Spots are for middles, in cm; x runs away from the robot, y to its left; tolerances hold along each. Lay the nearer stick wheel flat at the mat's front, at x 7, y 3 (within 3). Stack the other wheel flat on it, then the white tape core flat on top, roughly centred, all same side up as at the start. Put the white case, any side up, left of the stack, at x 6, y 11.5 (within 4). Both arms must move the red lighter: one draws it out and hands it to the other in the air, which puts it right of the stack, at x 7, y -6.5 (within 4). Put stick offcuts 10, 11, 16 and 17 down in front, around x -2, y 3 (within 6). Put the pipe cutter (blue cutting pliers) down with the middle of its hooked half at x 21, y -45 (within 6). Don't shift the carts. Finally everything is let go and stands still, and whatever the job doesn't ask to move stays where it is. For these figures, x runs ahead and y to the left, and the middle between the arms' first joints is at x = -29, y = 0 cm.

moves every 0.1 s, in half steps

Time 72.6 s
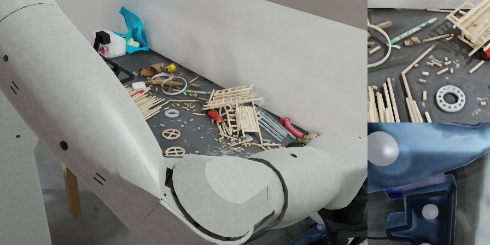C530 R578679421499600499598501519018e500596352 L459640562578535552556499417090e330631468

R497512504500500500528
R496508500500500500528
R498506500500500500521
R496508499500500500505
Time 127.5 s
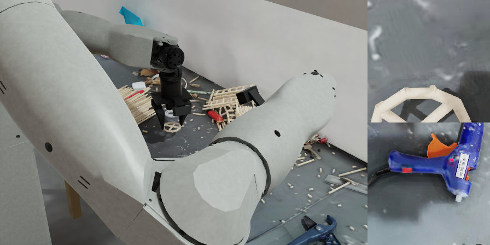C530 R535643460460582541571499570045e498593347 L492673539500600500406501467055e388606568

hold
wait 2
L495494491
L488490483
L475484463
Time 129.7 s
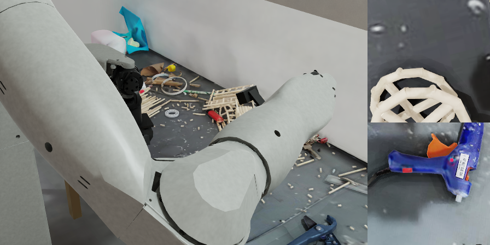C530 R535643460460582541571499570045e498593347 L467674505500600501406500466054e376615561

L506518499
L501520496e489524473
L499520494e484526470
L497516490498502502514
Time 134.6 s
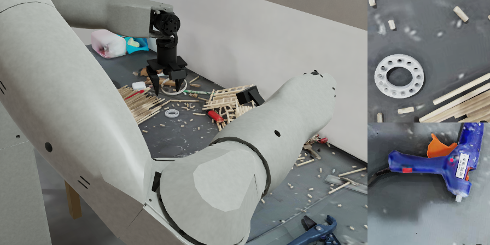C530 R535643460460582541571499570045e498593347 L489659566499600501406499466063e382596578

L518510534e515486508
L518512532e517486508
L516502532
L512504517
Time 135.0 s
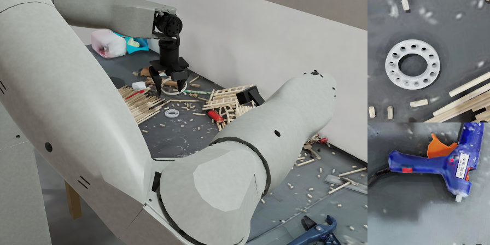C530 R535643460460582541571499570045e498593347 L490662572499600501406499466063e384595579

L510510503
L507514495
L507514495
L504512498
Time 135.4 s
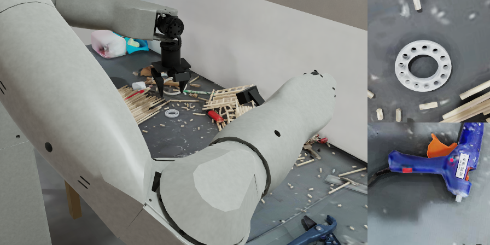C530 R535643460460582541571499570045e498593347 L492664572500600501406500466063e384595578

L502514498e504496501
L504514498e504496501
L502510500
L506502503
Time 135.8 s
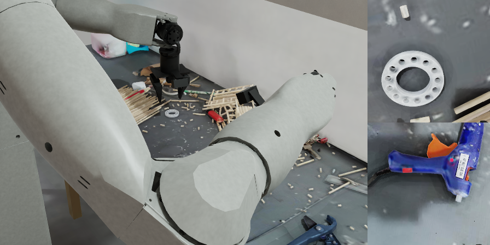C530 R535643460460582541571499570046e498593347 L490668572498600501406499466063e384595578

L506496501
L506494499
L508494499
L506496499
L508494497
L506496499
L504498500
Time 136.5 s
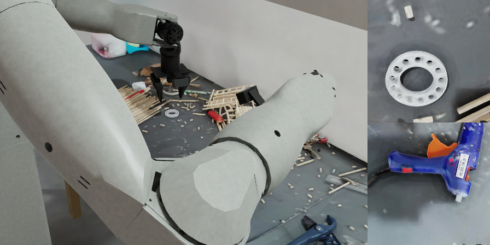C530 R535643460460582541571499570046e498593347 L491668572499600501406499466063e385595578

hold
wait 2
L502510500498504500500
L502520500498506500500
L504540498500510500500
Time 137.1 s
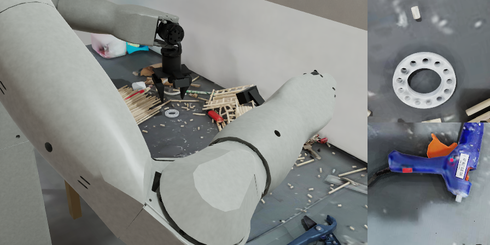C530 R535643460460582541571499570046e498593347 L493669573500600501405501469063e386596577

L503554494500516502500
L499552492498510502500
L495544491
L493534495
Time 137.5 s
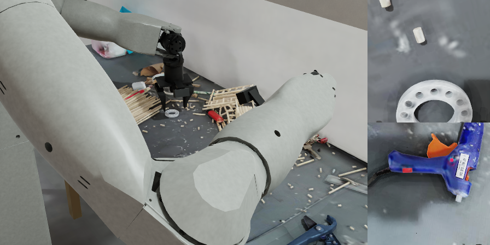C530 R535643460460582541571499570046e498593347 L494676572501600500403501474063e388598575

L494528499
L494518497500500502474
L493512495500500502474
L496508497500500502488
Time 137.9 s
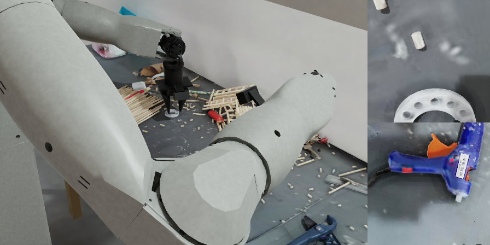C530 R535643460460582541571499570046e498593347 L494678572501600500403501474036e388599575

L496506499
L496506499
L494506499
L496506499
L496506499
L496496499
L496486499
L498464500
L498446500
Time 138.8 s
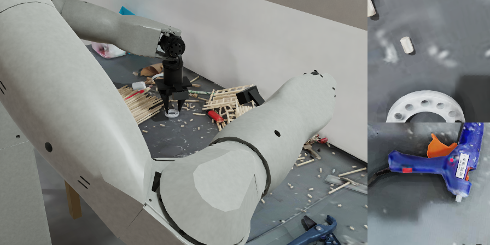C530 R535643460460582541571499570046e498593347 L492677571499600500403499475037e387599575

L503458506
L507476509
L505490505
L502492502
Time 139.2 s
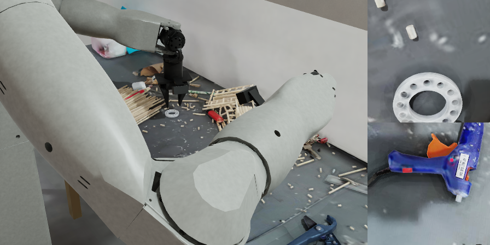C530 R535643460460582541571499570046e498593347 L493673571500600501403500475037e387597577

L502492502
L502496504
L500498504
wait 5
L500492500500500500528
L500484498500500500528
L498468500500500500516
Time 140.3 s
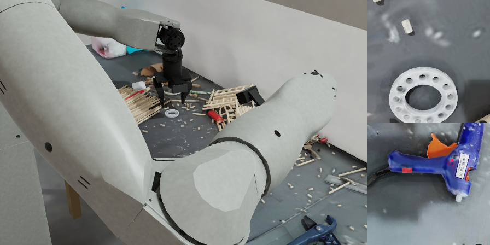C530 R535643460460582541571499570046e498593347 L492671571499600500403499475064e386596577

L500450500
L500446502
L499450504
L498482502
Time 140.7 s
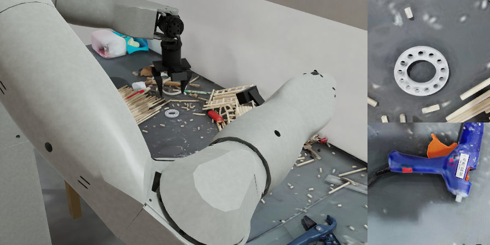C530 R535643460460582541571499570046e498593347 L492662571499600500403500475065e385593579

L500508502
L500518498
L500520498
L499520494
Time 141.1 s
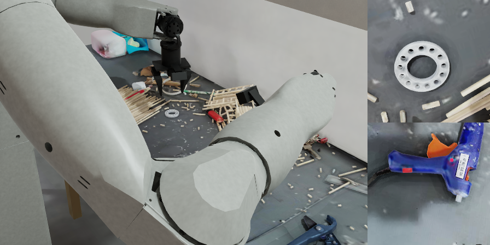C530 R535643460460582541571499570046e498593347 L492663572499600501403500474065e385593580

L501518494
L501518496
L502518498
L500514496
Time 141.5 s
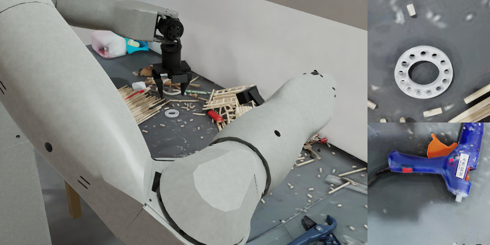C530 R535643460460582541571499570046e498593347 L492665572500600500403500474065e385594579

L499508494
L501506494
L501504496
L501504496e502494504
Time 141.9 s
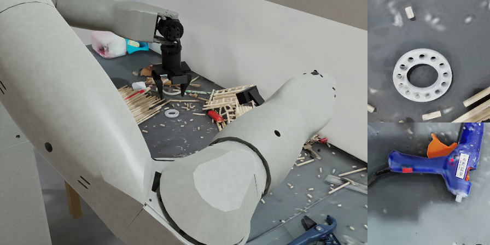C530 R535643460460582541571499570046e498593347 L492666572500600500403500474065e385594579

L501504496
hold
L502496504
L502496504
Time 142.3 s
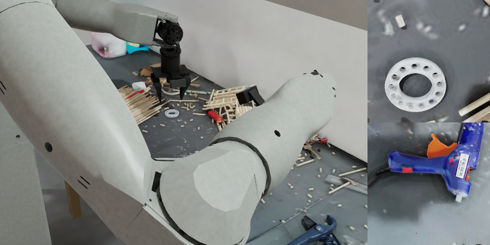C530 R535643460460582541571499570046e498593347 L491668571499600500403499475065e385594579

hold
hold
hold
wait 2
L500510500
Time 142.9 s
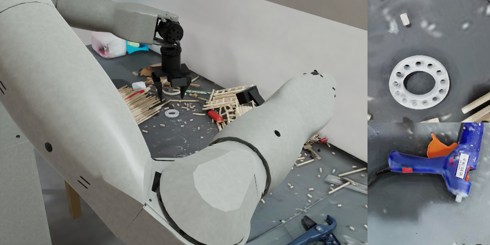C530 R535643460460582541571499570046e498593347 L491667571499600500403499475065e385594579

L502520500
L502540502
L502556498
L497556490
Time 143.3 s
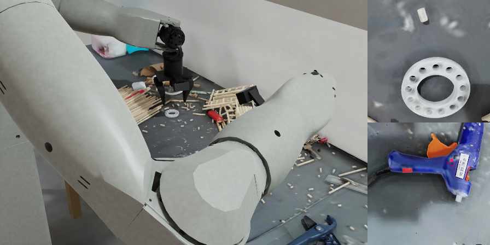C530 R535643460460582541571499570046e498593347 L494672573501600501404501474065e387595578

L490546487
L495532493
L500524498
L500516498500502500472
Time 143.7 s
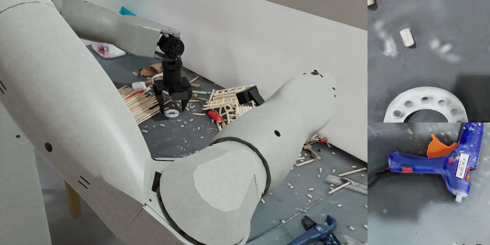C530 R535643460460582541571499570046e498593347 L492679572500600500403500474058e387598576

L500506496500502500472
L498504496500500500486
L498504496500500500494
L498504496500500500494
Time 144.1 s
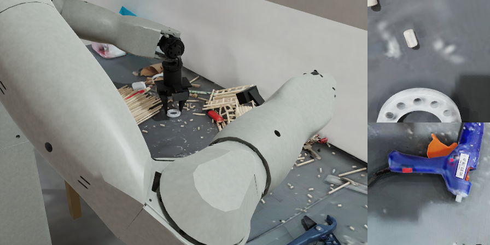C530 R535643460460582541571499570046e498593347 L493679572500600500403500474044e387598576

L496504497500500502494
L498496496500500502504
L498486496
L500464500
L500444500
L501460506
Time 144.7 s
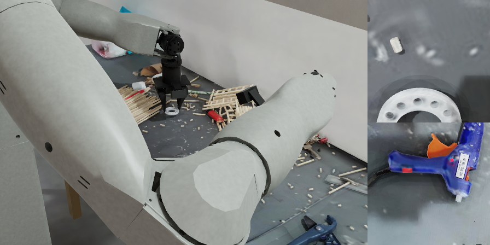C530 R535643460460582541571499570046e498593347 L492675570499600500403499476044e387597576

L503478512
L503492506
L500496502
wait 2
L497494494
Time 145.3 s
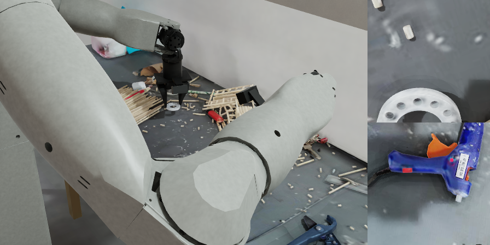C530 R535643460460582541571499570046e498593347 L492673571500600500403500475044e386596577

L494490487
L486482465
L479476442
L475480429500500498500
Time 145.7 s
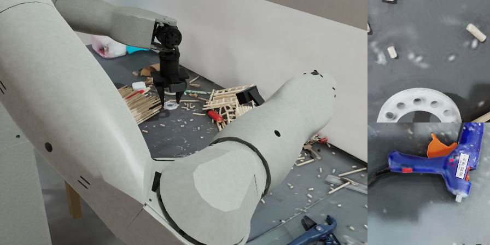C530 R535643460460582541571499570046e498593347 L490668564500600500404500474044e384595578

L473490429500498500500
L472494433
L471498431498498500500
L473498429
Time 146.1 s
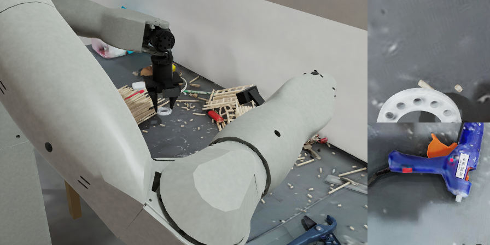C530 R535643460460582541571499570046e498593347 L486666550501600500404501471044e382597578

L471500429
L471502427500498502500
L471502427
L475502427
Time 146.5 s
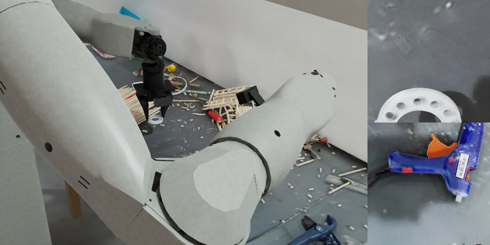C530 R535643460460582541571499570046e498593347 L480666539500600501405500469044e380599577

L475502425498500500500
L474502421
L474502423498498500500
L474502423e497530474
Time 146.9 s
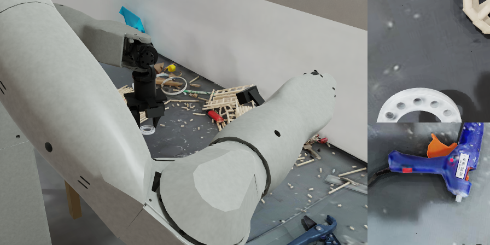C530 R535643460460582541571499570046e498593347 L475666525500600501405500468044e380601574

L474502423e497532472
L470506419498500500500
L475514425
L477526430500500498500
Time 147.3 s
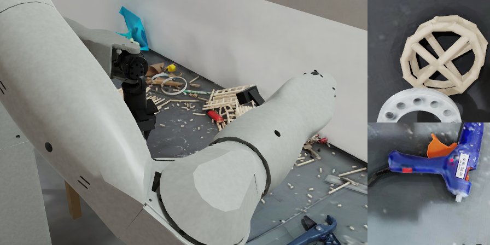C530 R535643460460582541571499570046e498593347 L470668511500600502405501467044e379608569

L484530452e477556446
L486532469e479542458
L490530483
L500522496
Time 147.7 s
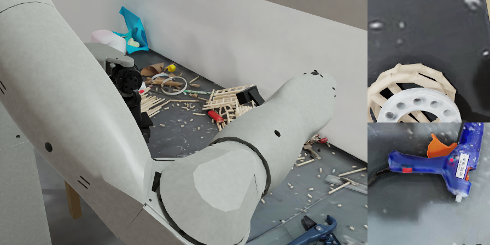C530 R535643460460582541571499570046e498593347 L467674505499600500406499467044e375615562

L504516501
L504516498
L501510496498500500514e492516481
L500506496498500502510e494514483
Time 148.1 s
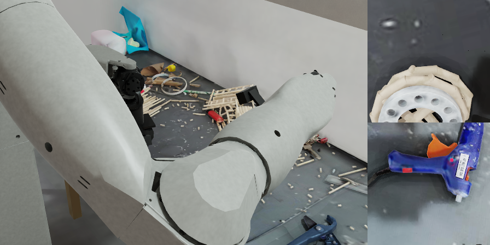C530 R535643460460582541571499570046e498593347 L468675506500600500406501466051e375616560

L497504492500500500506
L497504492
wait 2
L500496496
L500492496
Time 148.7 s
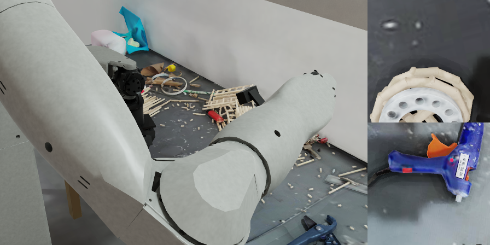C530 R535643460460582541571499570046e498593347 L468676506500600500406500466054e374617559

L502484500
L500478502
L502452504e505492509
L505430505e512484517
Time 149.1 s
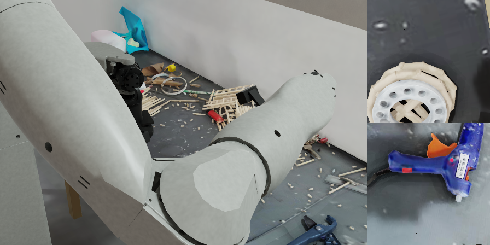C530 R535643460460582541571499570046e498593347 L467670504498600500405498467054e375616560

L504450503
L509478509
L503498508
L499504506
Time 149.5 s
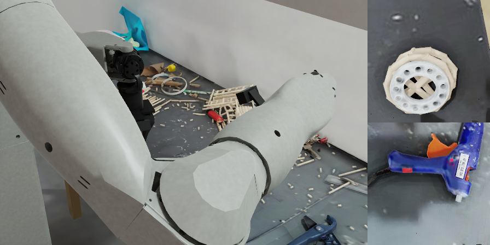C530 R535643460460582541571499570046e498593347 L468664504500600500405500468054e377615562

L499502504
hold
hold
hold
L503496510500500500471
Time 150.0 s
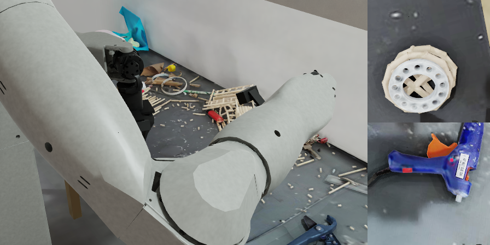C530 R535643460460582541571499570046e498593347 L468664505500600500405500467047e376615562

L506490519500500500471
L515486542500502500485
L524484562
L521488552
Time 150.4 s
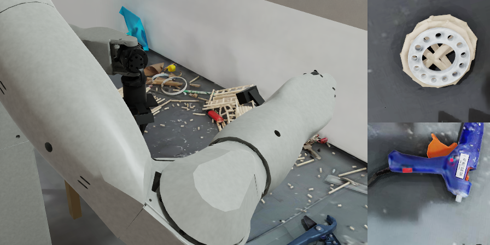C530 R535643460460582541571499570046e498593347 L471663513500600500405500467024e376613564

L521490554502502500500
L521492558498506500500
L526494567500506500500
L521494554e507474525
